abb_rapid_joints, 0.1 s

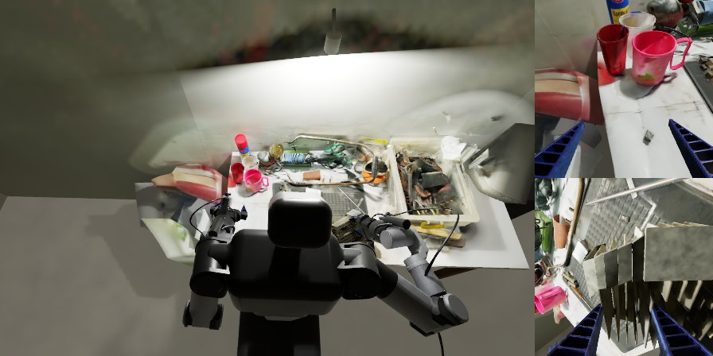R joints 37 -62 -18 -132 -75 48 -25, 253 -325 148, 49 27 -83, -68 -48 -56, 54. L joints 26 12 -5 -134 12 45 95, 345 230 124, 82 -10 -56, -14 -99 -3, 103. Camera -164 38 1369, 47 2 -88, 3 -100 -1
T_ROB_R: MoveAbsJ [37.1,-61.8,-18.3,-131.9,-74.8,48.1,-25.3], vmax, fine, tool0;
T_ROB_R: g_MoveTo 54.1;
T_ROB_L: MoveAbsJ [25.6,11.8,-4.8,-134.4,12.4,45.1,94.7], vmax, fine, tool0;
T_ROB_L: g_MoveTo 103.4;

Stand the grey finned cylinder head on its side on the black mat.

T_ROB_R: MoveAbsJ [43.6,-54.4,-21.3,-130.5,-86.2,40.3,-44.2], vmax, fine, tool0;
T_ROB_R: g_MoveTo 13.0;
